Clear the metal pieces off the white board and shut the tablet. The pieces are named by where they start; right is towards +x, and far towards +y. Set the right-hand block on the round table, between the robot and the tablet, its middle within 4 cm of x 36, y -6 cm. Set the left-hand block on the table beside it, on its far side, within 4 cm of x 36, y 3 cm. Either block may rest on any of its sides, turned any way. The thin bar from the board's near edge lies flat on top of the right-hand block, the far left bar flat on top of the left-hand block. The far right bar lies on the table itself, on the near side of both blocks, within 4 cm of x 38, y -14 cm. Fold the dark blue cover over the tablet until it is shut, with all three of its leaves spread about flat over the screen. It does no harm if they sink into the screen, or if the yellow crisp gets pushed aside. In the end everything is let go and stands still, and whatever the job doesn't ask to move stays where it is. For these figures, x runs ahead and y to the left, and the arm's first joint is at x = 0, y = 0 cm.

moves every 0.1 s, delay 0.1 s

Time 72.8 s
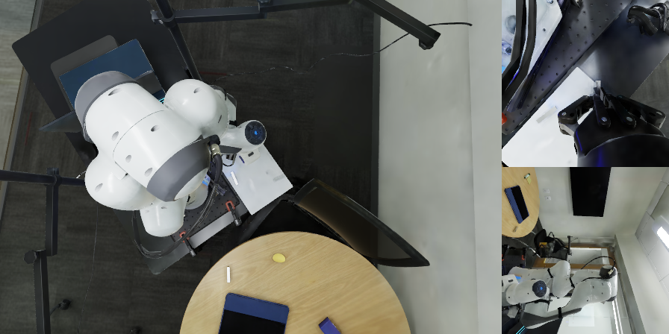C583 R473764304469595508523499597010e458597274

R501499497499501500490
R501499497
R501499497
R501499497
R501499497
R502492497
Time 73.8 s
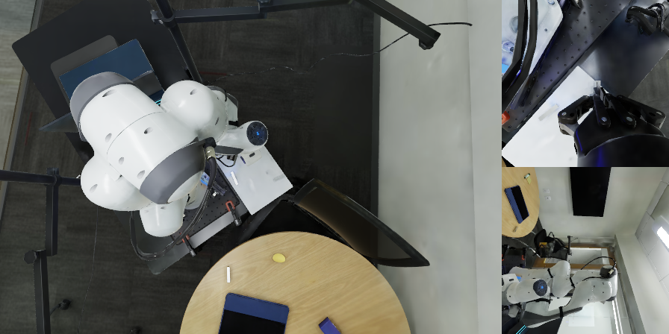C583 R474762303468594508524500597010e455596272

R545469450499517499490
R548480434499522500490
R544489428499524501490
R537494426500525502490
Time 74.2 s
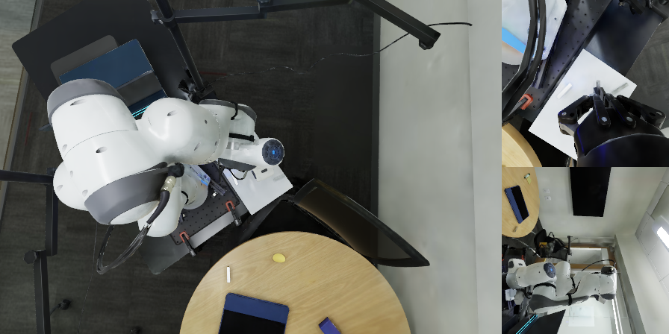C583 R491754286473595513543500590010e446593266

R534496428501525503490
R530498429502525503490
R527500428503525503490
R521502426503525503490
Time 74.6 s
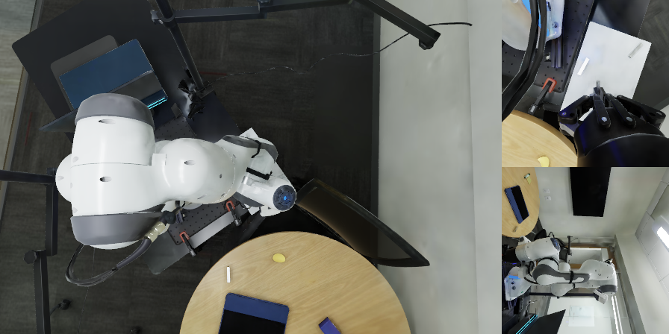C583 R501753261478596520565500576010e451594258

R516504425503524503490
R509505424503524503490
R504506423503523502490
R498506423503522502490
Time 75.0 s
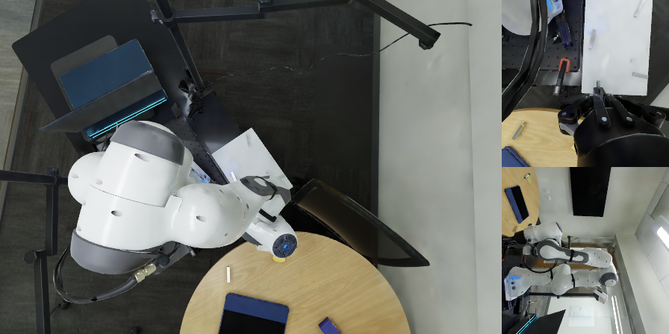C583 R504754239483595525582500558010e455595250

R494506423503521501490
R489507423503520501490
R485508423503519501490
R482510426503518501490
